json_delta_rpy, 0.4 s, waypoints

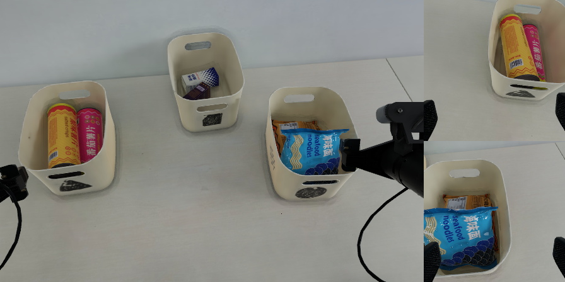R 250 -332 248, 76 -11 -64, -13 -99 1, 104. L 253 329 254, 72 8 -69, 18 -98 8, 103. Camera -37 -4 728, 57 -7 -82, -12 -99 0

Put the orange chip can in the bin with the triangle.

{"right": {"position": {"x": 0.2, "y": -0.2, "z": 0.1}, "grip": 1.00}, "left": {"position": {"x": -3.0, "y": 0.0, "z": -2.8}, "rotation": {"roll": -0.1, "pitch": -0.5, "yaw": 0.1}, "grip": 0.99}}
